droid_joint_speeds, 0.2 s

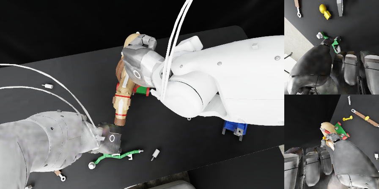R joints 141 -12 -55 106 -121 6 -20, 529 -28 295, 79 -27 -55, -34 -94 -2, 17, tips -38 -88 192, -35 -109 192, -18 -80 94, 2 -81 88, 23 -81 82. L joints 120 -1 -85 97 -108 -33 7, 330 156 41, 7 30 -95, -1 -95 -30, 28, tips -40 81 194, -39 117 195, -17 77 97, 3 78 91, 24 78 85. Camera 265 36 727, 33 -7 -94, -21 -98 0

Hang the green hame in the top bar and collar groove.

[0.00, 0.00, 0.00, 0.00, 0.00, 0.00, 0.00, 0.80, 0.000, 0.000, 0.000, 0.000, 0.000, 0.000, 0.000, 0.000, 0.000, 0.000, 0.000, 0.000, 0.000, 0.000, 0.000, -0.17, -0.22, 0.15, -0.11, -0.19, 0.18, 0.02, 0.74, 0.003, 0.006, -0.002, 0.000, 0.000, 0.000, 0.000, 0.000, 0.000, 0.000, 0.000, 0.000, 0.000, 0.000, 0.000]
